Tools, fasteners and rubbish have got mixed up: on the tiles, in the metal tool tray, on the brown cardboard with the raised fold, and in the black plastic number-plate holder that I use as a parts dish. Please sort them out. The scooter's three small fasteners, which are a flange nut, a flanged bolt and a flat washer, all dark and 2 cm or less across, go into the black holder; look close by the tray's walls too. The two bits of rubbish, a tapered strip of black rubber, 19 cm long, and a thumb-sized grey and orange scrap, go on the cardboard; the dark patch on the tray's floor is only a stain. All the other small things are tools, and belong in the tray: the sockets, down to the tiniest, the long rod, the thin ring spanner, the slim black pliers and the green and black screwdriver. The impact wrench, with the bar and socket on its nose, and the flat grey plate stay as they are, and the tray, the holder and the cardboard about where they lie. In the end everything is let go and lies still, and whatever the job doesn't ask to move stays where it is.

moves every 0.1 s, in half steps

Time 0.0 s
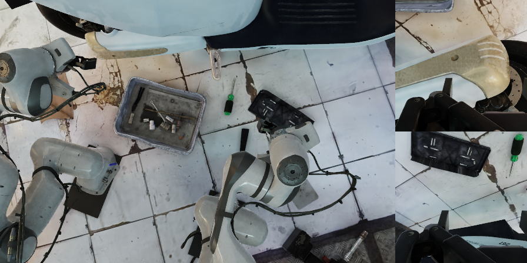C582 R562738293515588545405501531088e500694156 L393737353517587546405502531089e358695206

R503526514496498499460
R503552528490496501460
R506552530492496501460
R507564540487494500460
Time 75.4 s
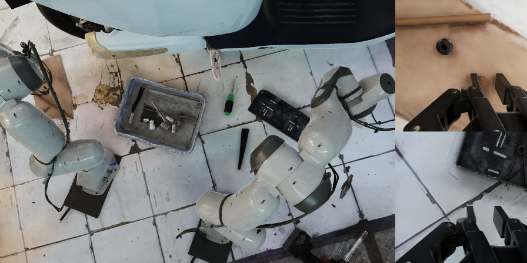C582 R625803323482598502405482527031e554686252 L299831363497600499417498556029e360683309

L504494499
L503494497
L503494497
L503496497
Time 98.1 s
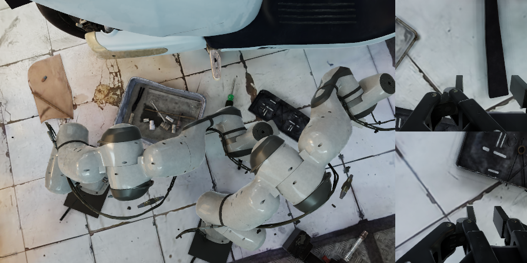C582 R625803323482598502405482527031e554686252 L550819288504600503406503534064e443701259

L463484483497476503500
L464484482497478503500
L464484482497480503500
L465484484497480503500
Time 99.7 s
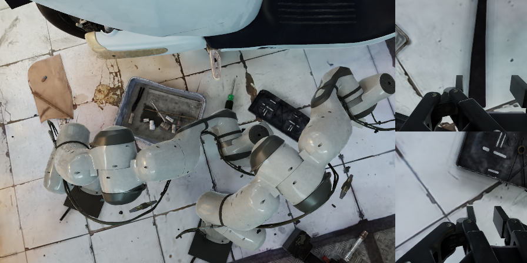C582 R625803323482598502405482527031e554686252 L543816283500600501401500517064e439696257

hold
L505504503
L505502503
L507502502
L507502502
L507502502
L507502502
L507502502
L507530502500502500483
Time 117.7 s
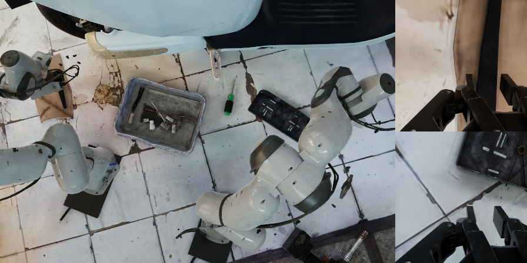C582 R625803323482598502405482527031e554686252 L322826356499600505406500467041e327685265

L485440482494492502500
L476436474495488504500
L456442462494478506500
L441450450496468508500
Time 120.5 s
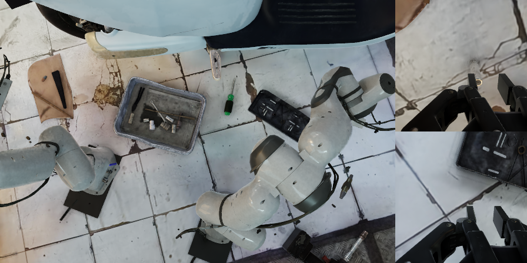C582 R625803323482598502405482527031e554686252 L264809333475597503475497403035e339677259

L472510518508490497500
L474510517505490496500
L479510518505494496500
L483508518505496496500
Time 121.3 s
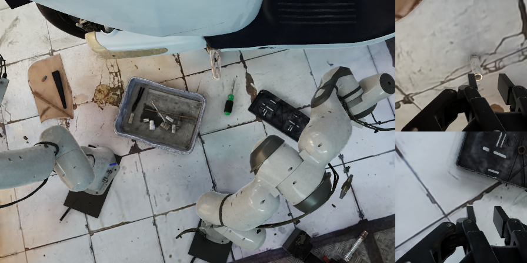C582 R625803323482598502405482527031e554686252 L261809334475597505478499402035e337679258

L492508513
L494506508
L495504504
hold
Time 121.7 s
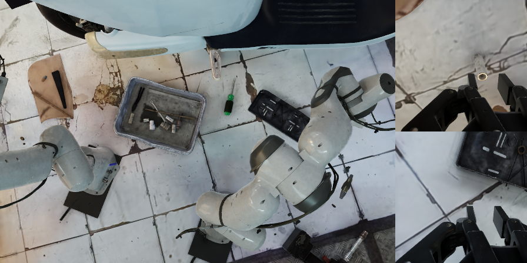C582 R625803323482598502405482527031e554686252 L260811335476597506479501402035e334681257

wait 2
L501496497
L501496497
L501496497
L501496497
L501496497
L501496497
L501496497
L497516497
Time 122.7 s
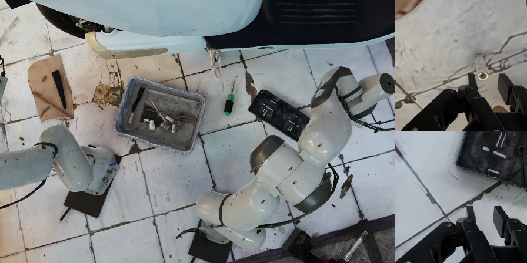C582 R625803323482598502405482527031e554686252 L260811336476597506479500402035e333681257

L491536499500498500500
L489548499
L489550506
L489548512505500496500
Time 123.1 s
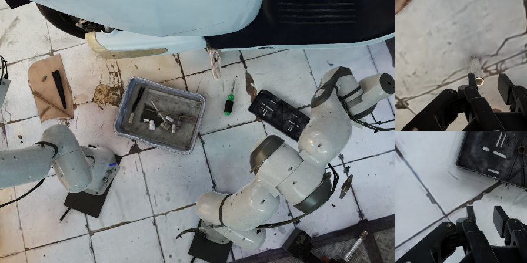C582 R625803323482598502405482527031e554686252 L259815334475597502480497402035e331682259

L488546515507500496500
L488544515507500496500
L489540517507500496500
L491532516507500496500
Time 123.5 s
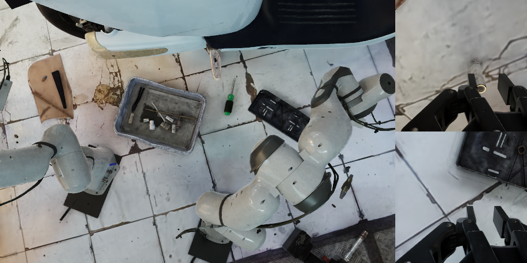C582 R625803323482598502405482527031e554686252 L258819334475597502479497402035e328685259

L492522515508500497500
L494516515506498498500
L496512512506498498500
L496510512506500498464
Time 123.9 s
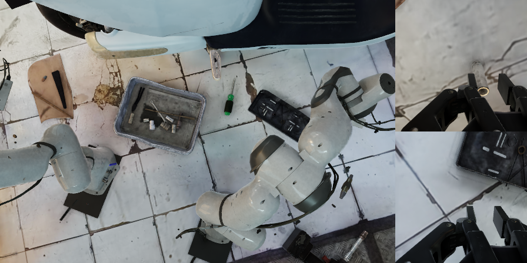C582 R625803323482598502405482527031e554686252 L258821334475597503480498402034e326686258

L495510510506500498464
L497510510506500498467
L499508509506500498478
L500508506504500499483
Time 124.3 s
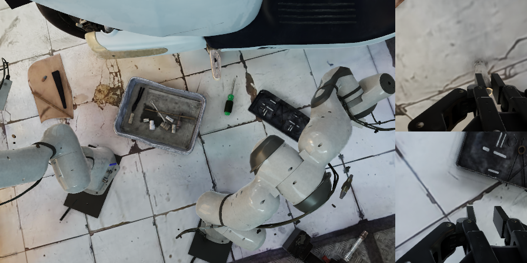C582 R625803323482598502405482527031e554686252 L257821336476597505480499402017e325687258

L503506501501500497483
L504506501501500497483
L504506499
L506506498
L506506498
L506506498
L509488497
L514472497
L526452495
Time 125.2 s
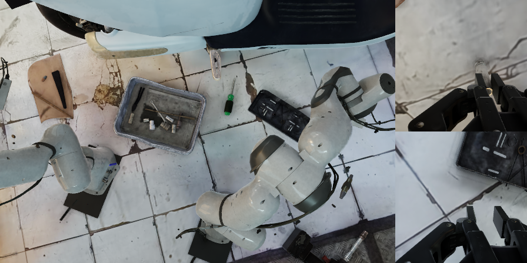C582 R625803323482598502405482527031e554686252 L257821336476597506481501402017e325687258

L536434494499504498490
L548428486496506499490
L558428478491508503490
L551446470489508504490
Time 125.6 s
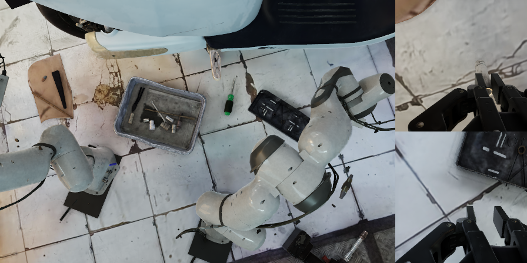C582 R625803323482598502405482527031e554686252 L261813339479597510479506402017e330684256

L540466468487506504490
L527482468487504504490
L520492472489504504490
L517494475492504501490
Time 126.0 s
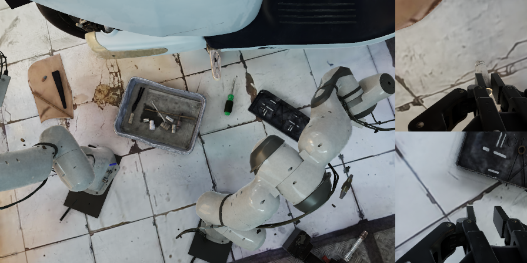C582 R625803323482598502405482527031e554686252 L264810338477597508478503402017e335680257

L516494478492504501490
L511492482494502502490
L506492485494502502490
L504494492
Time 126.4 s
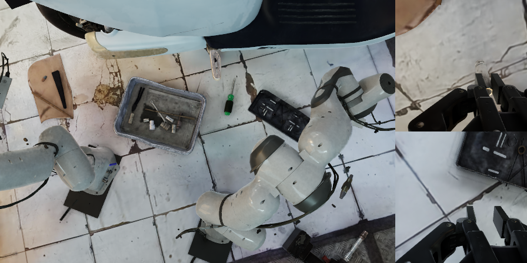C582 R625803323482598502405482527031e554686252 L265810336478597506477501403017e337679258

L501496497
hold
hold
L499502503
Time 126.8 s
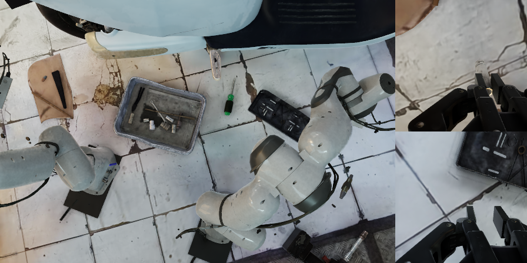C582 R625803323482598502405482527031e554686252 L266809335477597504477499403017e339678259

L499502504
L499502504
L499502504
L499502504
L499502504
L499502504
L515498506
L532494506502504499490
L553488505500508500490
L568486500496510501490
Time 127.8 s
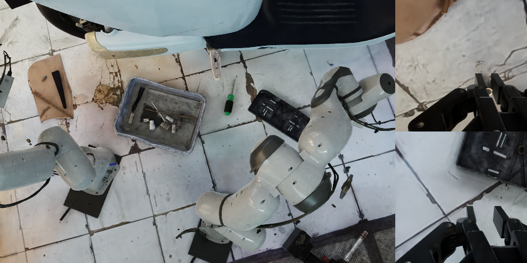C582 R625803323482598502405482527031e554686252 L269808337478597507475502403017e340677258

L580486492492512503490
L586486486491512503490
L590492480489512504490
L590500478489512504490
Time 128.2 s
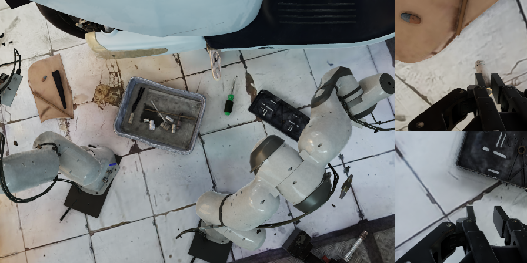C582 R625803323482598502405482527031e554686252 L282803340479597509468502405017e350673256

L596504478490512501490
L600504479489512499490
L584504480493508498490
L589500482494508496490
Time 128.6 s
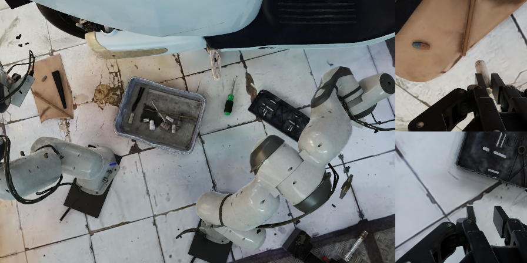C582 R625803323482598502405482527031e554686252 L293802340478597508460498408017e354672252

L595498481494508496490
L601498480494508496490
L610498482494510496490
L612498481495510497490
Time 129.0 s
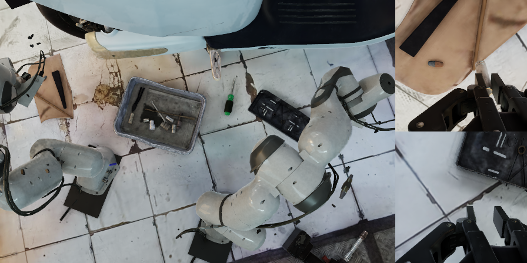C582 R625803323482598502405482527031e554686252 L305800340480598509454498411017e355674243

L615498478495512497490
L592502477495508497490
L593502475493508498490
L595502474493508498490
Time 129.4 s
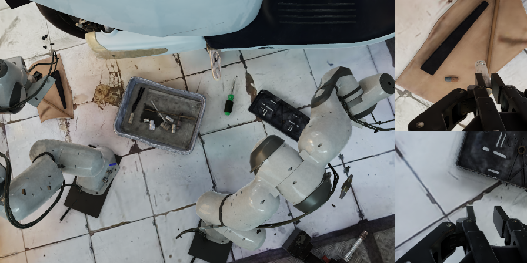C582 R625803323482598502405482527031e554686252 L318798341482598510448499415017e355676236

L605502475494510500490
L589504476494506500490
L593504475493506498490
L597504475493506498490
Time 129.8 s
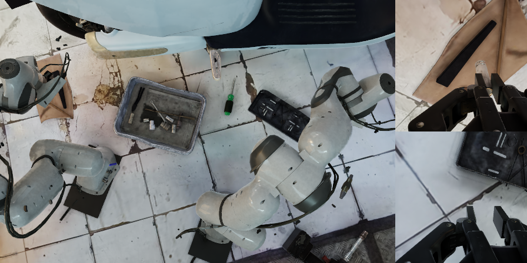C582 R625803323482598502405482527031e554686252 L329796341482598511443498418017e356679230

L608504476493508498490
L595508476493506498490
L597508475491508499490
L601508474490508497490
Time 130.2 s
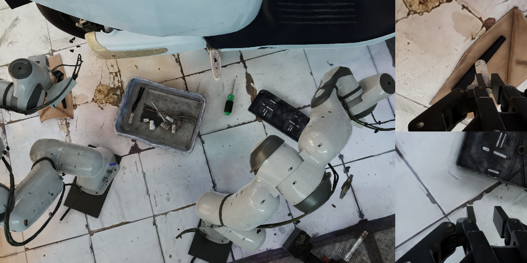C582 R625803323482598502405482527031e554686252 L341795342483598512438498422017e355681226

L612508475490510497490
L593510475491506499490
L594510472491506499490
L596510472491506499490
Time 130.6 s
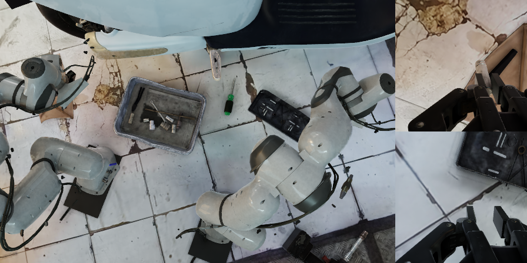C582 R625803323482598502405482527031e554686252 L354793342484598512433499426017e352683225

L606510470491508499490
L587512470492506501490
L588514468494506500490
L591516469494508500490
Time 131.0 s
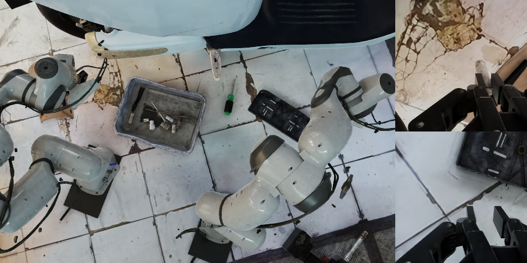C582 R625803323482598502405482527031e554686252 L366792342486598514428500430017e349683226

L601518468494508500490
L582518468492506503490
L583522472492506503490
L587524475492508503490
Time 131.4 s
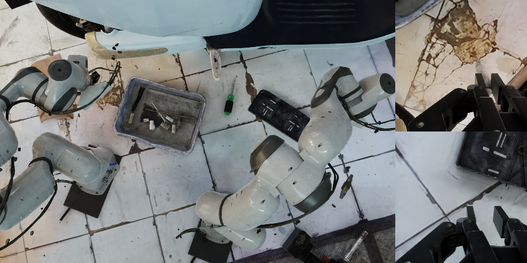C582 R625803323482598502405482527031e554686252 L379791342488598515424501435017e346683229

L595528476492508503490
L578528480493506504490
L579534484495506504490
L581538489496506506490e515460588
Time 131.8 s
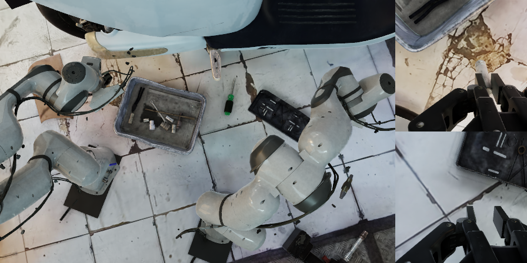C582 R625803323482598502405482527031e554686252 L391792341490598517420502440017e345681235

L590540493496508506490e526454601
L573536492494506506490
L575542489494506508490
L576546489496506508490
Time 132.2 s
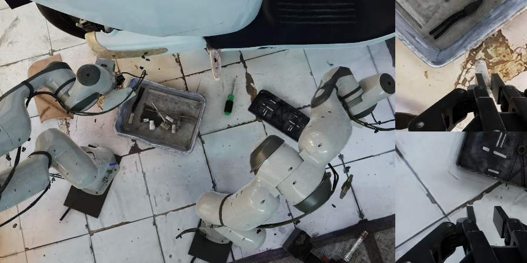C582 R625803323482598502405482527031e554686252 L402794342491598518417503444016e346677243

L586552486496508508490
L568548483494504508490
L566554471494504508490
L566560463494506508490
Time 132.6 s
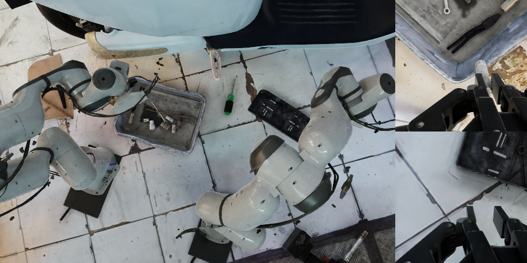C582 R625803323482598502405482527031e554686252 L415798341493598520413504450016e353673252

L571568455496508508490
L555562456494504508490
L543572458494502508490
L531576462494500508490
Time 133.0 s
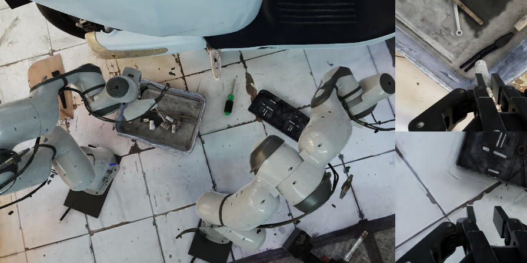C582 R625803323482598502405482527031e554686252 L424804337494598521411504455016e360670259

L524576464494500508490
L514568468494500508490
L504566475497500510490
L498560482497498510490
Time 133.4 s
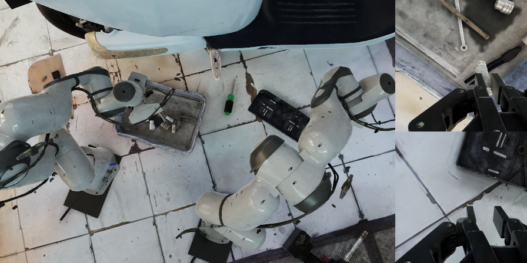C582 R625803323482598502405482527031e554686252 L428810334494598520410503456016e368668265

L493556485499496509490
L489552487498496507490
L487546487498496507490
L485544488496496508490
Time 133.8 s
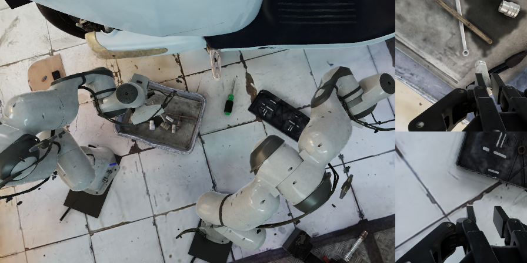C582 R625803323482598502405482527031e554686252 L429814334494598520410503457016e372668268

L483544489496496508490
L484544491498496507490
L483544489498496507490
L483538487498496507490
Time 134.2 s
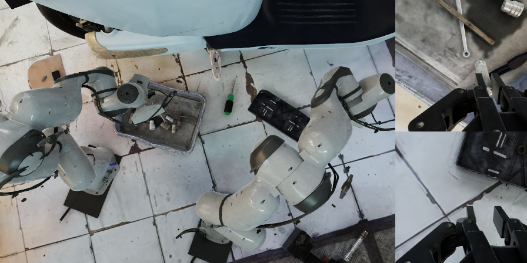C582 R625803323482598502405482527031e554686252 L429816335494598520410503457016e375668271

L482532485496496508490
L484528484496496508490
L484524484498496507490
L484524484498496507514
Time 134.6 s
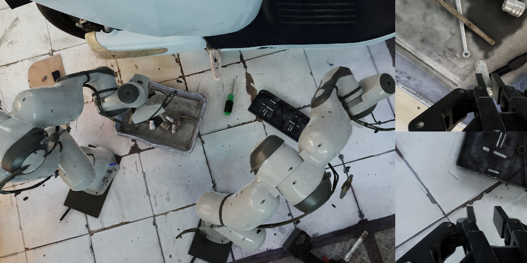C582 R625803323482598502405482527031e554686252 L428817335493598520410503456016e377668272

L483524482498496507514
L486522484497496505514
L489518487497498505506
L492510490
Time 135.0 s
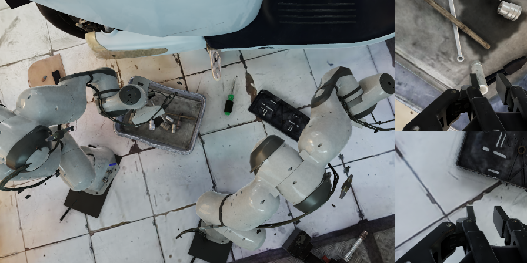C582 R625803323482598502405482527031e554686252 L427820334490598519411500455030e379668273

L496504495
hold
hold
hold
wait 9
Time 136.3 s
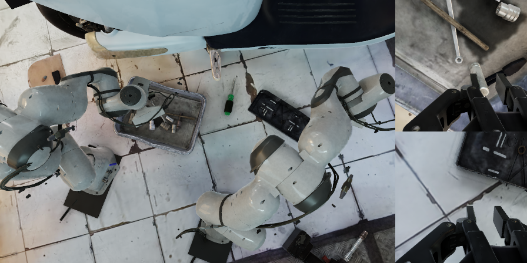C582 R625803323482598502405482527031e554686252 L427820334490598519411500455030e379668273

hold
hold
hold
hold
R471504501499498498533 L500482494500500500540
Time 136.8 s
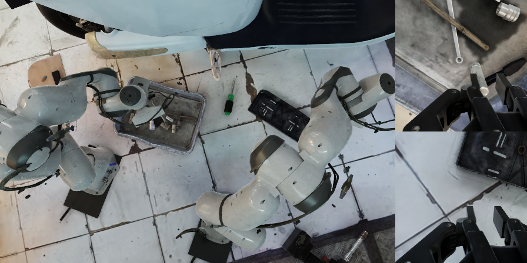C582 R625803323482598502405482527032e553686252 L427820333490598519411500455031e378668273

R442508503501498497533 L503462490500500500540
R440506503501498497530 L503460490500500500540
R422504501501498496520 L504450488497502499540
R413502500503498495511 L501444485497502499536
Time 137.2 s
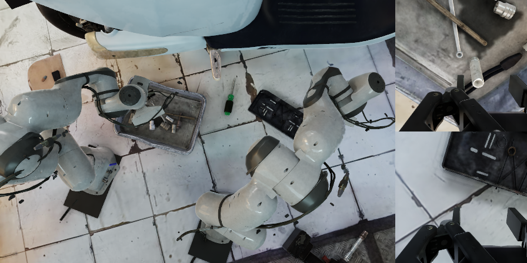C582 R617805325482598502405482526063e550684252 L427815333490597520411500455066e373668269

R404502497502498493500 L501440483496502499527
R423500492503498495500 L501452485497502499517
R423500490502498493500 L485460492494508496508
R421500491502498493500 L468468498492514496500
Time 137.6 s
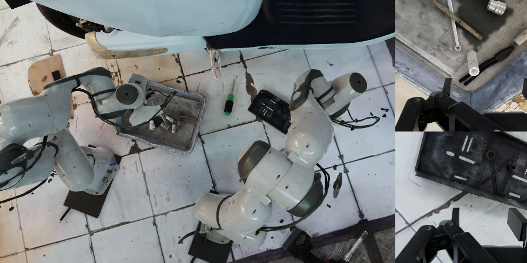C582 R606807326484599503405483526064e546681249 L426808333490597520410500456089e365669263

R410502490502498493500 L453470503490516495500
R428500493500498494500 L463478502492512494500
R426500493500498494500 L454480507492516494500
R424500494502498493500 L445484512492520494500
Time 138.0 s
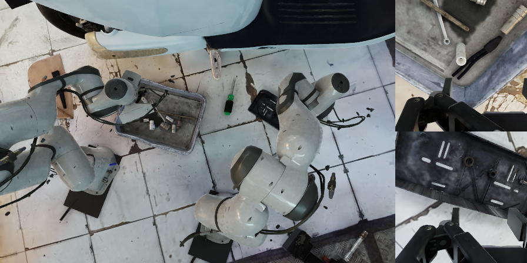C582 R593808326486599503404485525064e541678246 L419805334492598518407499463089e356671258

R413502494502498493500 L432484519492522494500
R430500494503498495500 L444488517494518494500
R426500493502498493500 L441488518496518493500
R425500496502498493500 L437488521496522495500
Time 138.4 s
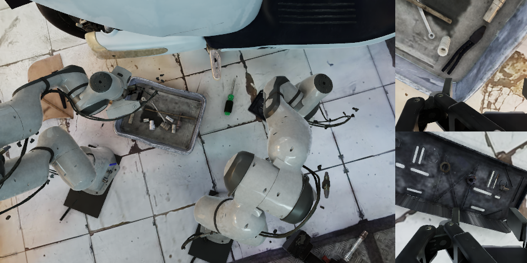C582 R582810326487599503404487525064e537676244 L411804336496599515404500472089e349674254

R414502495502498493500 L428488524496524495500e442530467
R431500496503498495500 L444490521496518495500e451526474
R429500497503498495500 L465492514497512497500
R427500497502498493500 L485492507499506498500
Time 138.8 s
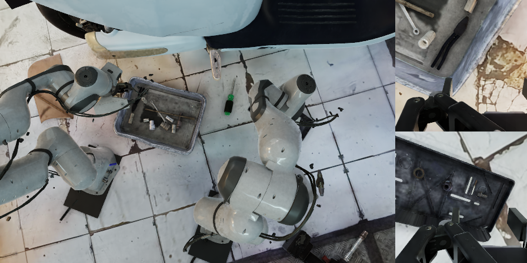C582 R570812327489599504404488524064e533674242 L404803339499599513402502480089e343677250

R417502499502498493500 L493496504
R434500497502498493500 L493498504
R430500498503498495500 L493498504
R428500499502498493500 L494498506
